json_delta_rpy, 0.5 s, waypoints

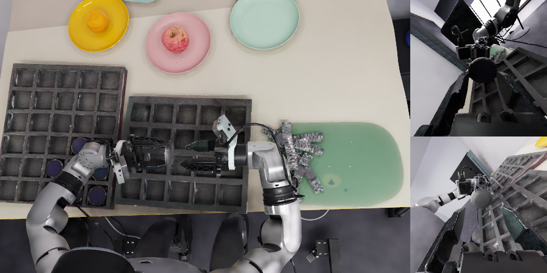R 272 -47 140, 2 100 0, 69 -1 -73, 65. L 275 9 139, -1 -100 -2, -72 2 -70, 47. Camera 147 -203 867, 22 16 -96, 2 -99 -16

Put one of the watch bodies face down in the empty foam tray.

{"right": {"position": {"x": 0.0, "y": 33.4, "z": 4.7}, "rotation": {"roll": 0.1, "pitch": -0.1, "yaw": 0.2}}, "left": {"position": {"x": -0.2, "y": -1.1, "z": 2.1}, "rotation": {"roll": -0.4, "pitch": -0.2, "yaw": -0.2}, "grip": 0.45}}
